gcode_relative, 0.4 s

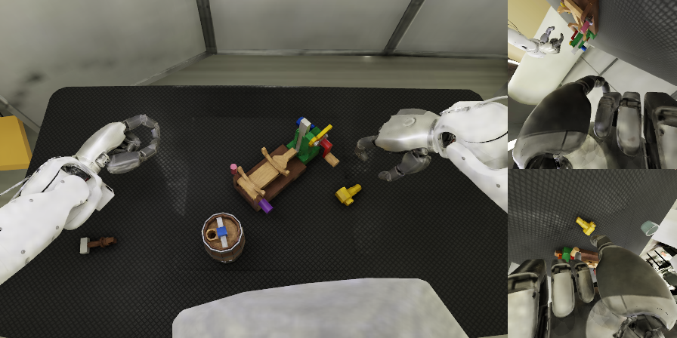R 497 -199 125, -8 11 -99, -82 -57 1, 39, tips -43 -74 200, -39 -119 200, -18 -77 99, 1 -78 93, 19 -85 82. L 546 252 149, 29 -82 -50, 95 32 2, 0, tips -38 94 188, -39 99 189, -21 74 101, -1 77 95, 18 83 84. Camera 176 52 786, 42 0 -91, 1 -100 0

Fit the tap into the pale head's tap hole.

T1 G91 G1 X-0.1 Y3.5 Z-57.0 A0.2 B0.0 C0.0 S37.9
